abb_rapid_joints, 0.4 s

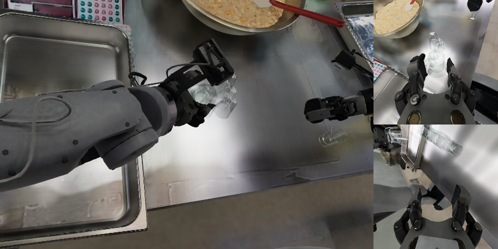R joints -21 -15 24 -89 35 -22 73, 398 -271 182, 4 78 -62, 46 -57 -68, 78. L joints 2 -39 8 -120 18 11 -19, 425 -4 210, 48 -72 -50, -86 -50 -10, 47. Camera 151 196 704, 37 -29 -88, -11 -96 26
T_ROB_R: MoveAbsJ [-21.3,-15.2,23.6,-88.7,35.1,-22.2,72.7], vmax, fine, tool0;
T_ROB_R: g_MoveTo 77.6;
T_ROB_L: MoveAbsJ [1.8,-39.2,7.9,-119.5,18.0,11.1,-19.1], vmax, fine, tool0;
T_ROB_L: g_MoveTo 47.0;

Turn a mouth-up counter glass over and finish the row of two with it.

T_ROB_R: MoveAbsJ [-21.6,-9.4,23.5,-91.5,24.1,-27.0,68.1], vmax, fine, tool0;
T_ROB_R: g_MoveTo 78.4;
T_ROB_L: MoveAbsJ [-4.7,-46.7,6.2,-112.3,9.7,8.7,-34.5], vmax, fine, tool0;
T_ROB_L: g_MoveTo 41.0;
